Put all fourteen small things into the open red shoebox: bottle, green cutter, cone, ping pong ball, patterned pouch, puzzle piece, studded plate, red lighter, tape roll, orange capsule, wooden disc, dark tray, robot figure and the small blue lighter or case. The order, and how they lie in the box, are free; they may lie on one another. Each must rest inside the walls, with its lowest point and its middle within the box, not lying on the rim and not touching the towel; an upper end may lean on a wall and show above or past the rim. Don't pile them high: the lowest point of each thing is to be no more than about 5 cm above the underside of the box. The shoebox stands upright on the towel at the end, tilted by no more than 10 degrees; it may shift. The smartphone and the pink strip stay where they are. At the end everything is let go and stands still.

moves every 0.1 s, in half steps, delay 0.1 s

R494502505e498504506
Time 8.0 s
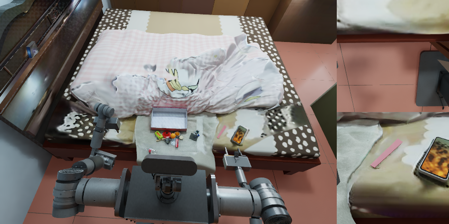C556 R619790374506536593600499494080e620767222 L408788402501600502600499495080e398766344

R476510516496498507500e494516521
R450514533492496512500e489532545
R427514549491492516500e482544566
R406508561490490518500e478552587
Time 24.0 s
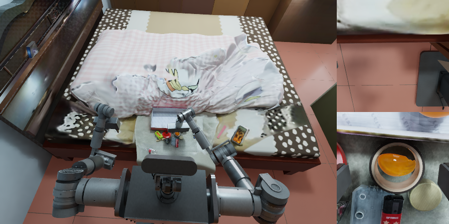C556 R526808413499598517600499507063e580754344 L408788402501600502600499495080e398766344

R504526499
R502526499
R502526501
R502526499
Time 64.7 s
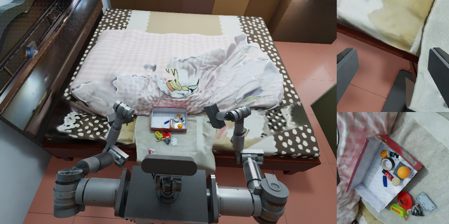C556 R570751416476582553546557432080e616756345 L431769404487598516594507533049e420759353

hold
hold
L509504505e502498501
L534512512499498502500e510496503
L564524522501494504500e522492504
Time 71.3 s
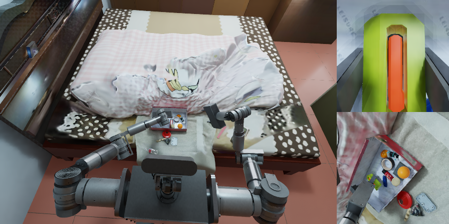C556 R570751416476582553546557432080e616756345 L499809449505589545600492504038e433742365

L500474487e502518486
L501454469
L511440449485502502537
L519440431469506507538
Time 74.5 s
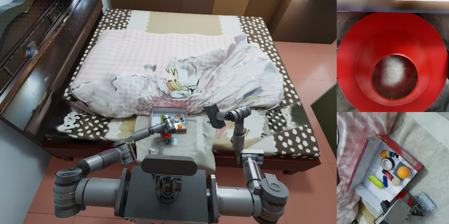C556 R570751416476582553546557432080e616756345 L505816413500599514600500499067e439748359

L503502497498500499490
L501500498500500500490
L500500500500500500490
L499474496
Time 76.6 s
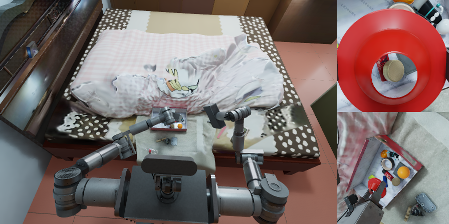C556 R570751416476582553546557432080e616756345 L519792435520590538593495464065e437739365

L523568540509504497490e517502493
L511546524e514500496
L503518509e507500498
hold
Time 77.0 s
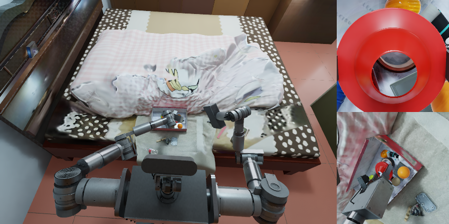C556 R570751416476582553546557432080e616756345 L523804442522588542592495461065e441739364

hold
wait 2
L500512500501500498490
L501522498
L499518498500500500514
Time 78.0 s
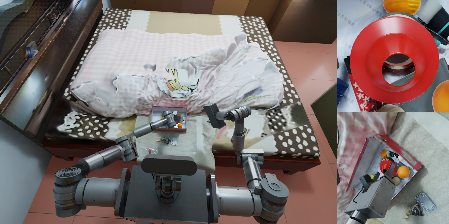C556 R570751416476582553546557432080e616756345 L524804441523588542592495461078e441742362

L461450444476518510495
L457444441474520511460
L459442442474520511460
L462446447474520511471
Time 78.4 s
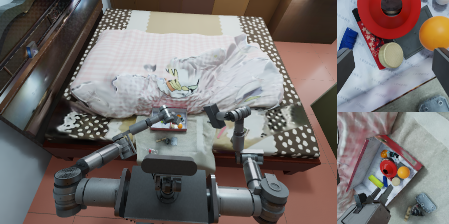C556 R570751416476582553546557432080e616756345 L516794427521595523586493450047e437739365

L463450449474522511487
L480470475493558510495
L496488499513594506500
L494498505511554503500
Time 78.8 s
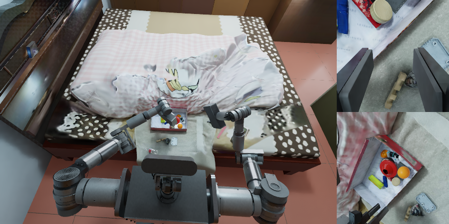C556 R570751416476582553546557432080e616756345 L511787419518598506563493422027e435732370

L494500505503508503500
hold
hold
hold
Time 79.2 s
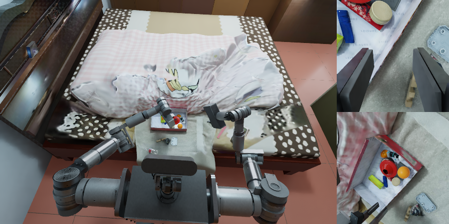C556 R570751416476582553546557432080e616756345 L510787419517598507552497414027e433732371

hold
L494510494500502500500e490512497
L476538476502508501500e471544485
L456570451502516501500e449578470
L440592428501520502500e432598454
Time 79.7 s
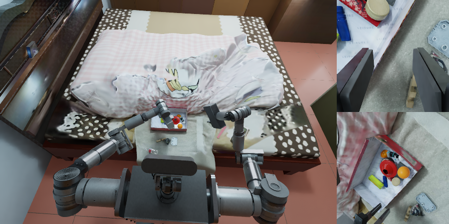C556 R570751416476582553546557432080e616756345 L508791416518598508548498412027e430736369

L438592416501518502500e429598445
L446578417499516502500e437582445
L464552441499512502500e458552460
L483522472e482522482
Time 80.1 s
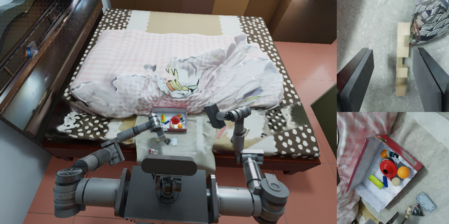C556 R570751416476582553546557432080e616756345 L497807402517598507536500407027e418753360

L496506493
hold
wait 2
L500510500
L500520500
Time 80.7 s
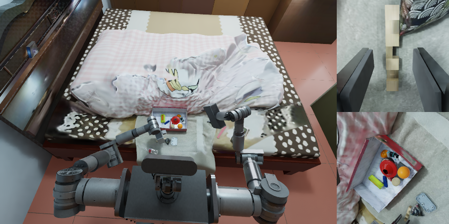C556 R570751416476582553546557432080e616756345 L496809399517598507535501406027e416756357

L500526500e516524476
L500526500498498499500e519528470
L504526493
L501526496
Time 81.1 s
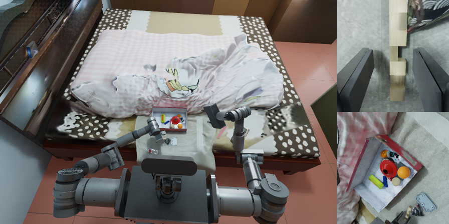C556 R570751416476582553546557432080e616756345 L495814400516598507535501406027e418759354

L501516498500500500479
L500506500500500500479e513512485
L500500500500500500495e515512484
L504500495
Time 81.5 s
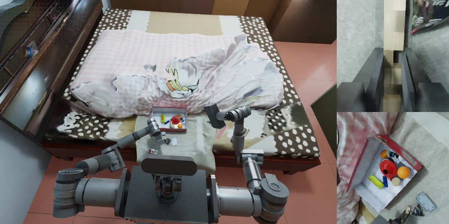C556 R570751416476582553546557432080e616756345 L495816400516598507536501407010e419761352

L502478501
L501458504
L508440536505510497490
L514432563509520497490
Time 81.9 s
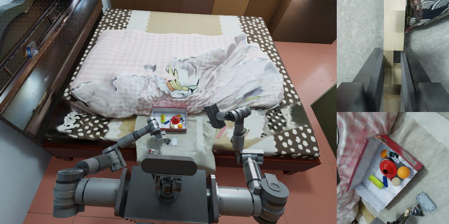C556 R570751416476582553546557432080e616756345 L495811401517598506534500406010e420759354

L514432579512522495490
L514436584512522495490
L514444579509522497490
L515448576509522497490
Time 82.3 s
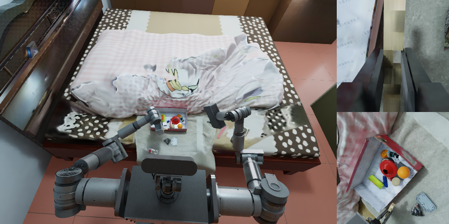C556 R570751416476582553546557432080e616756345 L498799416521597510517506402010e421749362

L508468544507512498490
L502488515
hold
hold
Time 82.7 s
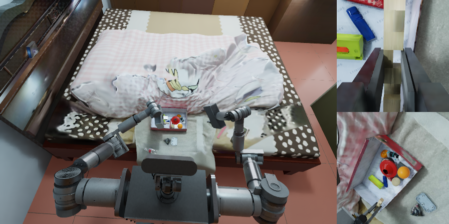C556 R570751416476582553546557432080e616756345 L499793424523596512510510401010e423742367

L503508505
L507518512
L508522515
L509520513
L509520513
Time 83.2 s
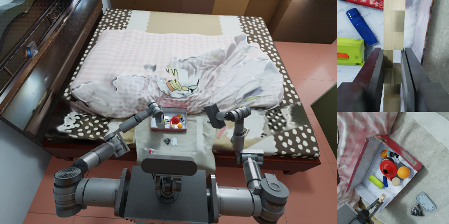C556 R570751416476582553546557432080e616756345 L501797426524596512510510401010e424742367

L507524511e501494504
L504524507e499496504
L498526506
L501528502
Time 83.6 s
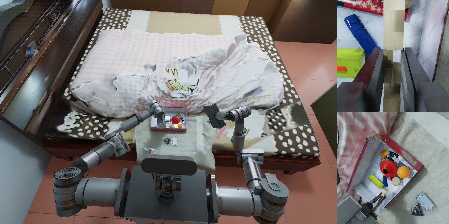C556 R570751416476582553546557432080e616756345 L503801428524596512510510401010e426741367

L502528501
L500528500
L500528500
L501528498
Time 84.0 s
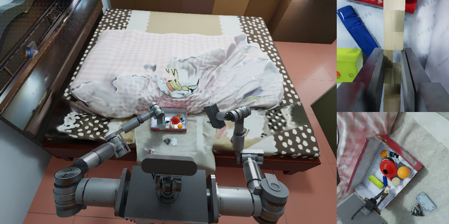C556 R570751416476582553546557432080e616756345 L502807429524596512510510401010e426742366

L501516498502502501514
L499506498502502501511
L499476498
L501450498
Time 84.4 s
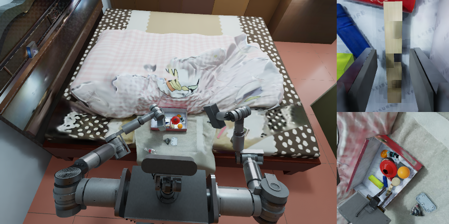C556 R570751416476582553546557432080e616756345 L503809428524596512509510401022e426743366

L506420495498506501540
L510398488493514504540
L526400468492516506540
L541412448494516506519
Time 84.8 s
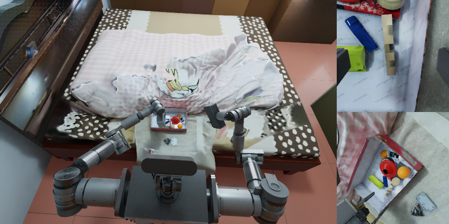C556 R570751416476582553546557432080e616756345 L503793425521597507503506400068e428736369

L546430437493518504505
L544440436493518504500e534460510
L528466464497510503500e519472508
L508488494
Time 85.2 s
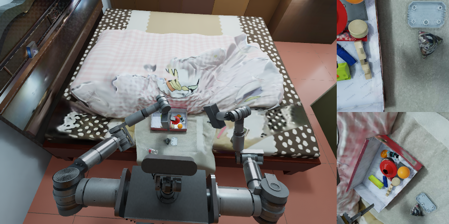C556 R570751416476582553546557432080e616756345 L512780413518598499491501400080e434729372

hold
hold
hold
L508540486e505524489
L530624450e512576460
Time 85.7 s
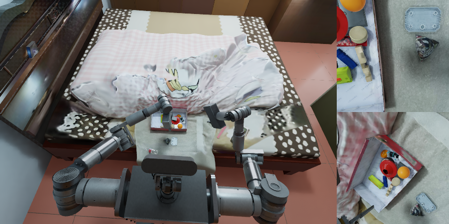C556 R570751416476582553546557432080e616756345 L513780412518598499490501400080e435729371

L546682410e518610434
L539652405e515592438
L518572447e510544467
L505516485
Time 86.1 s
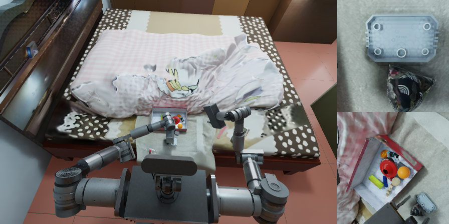C556 R570751416476582553546557432080e616756345 L519808399517599499491501400080e437744362

hold
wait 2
L504510499
L509520498
L509524497
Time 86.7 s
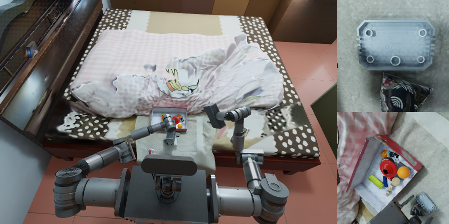C556 R570751416476582553546557432080e616756345 L520810398518598499491501400080e438746360

L505524497e518514481
L503526497e517518480
L504528493
L501516496498500501479
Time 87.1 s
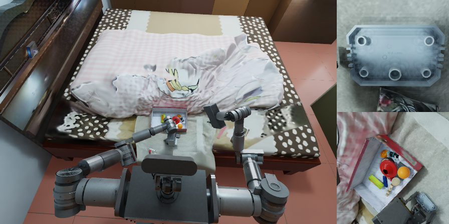C556 R570751416476582553546557432080e616756345 L521815398518598499491501400080e440748358

L499506498498500501479
L500500500500502500492
L500500500500502500493
L500476500500500500493e506502495
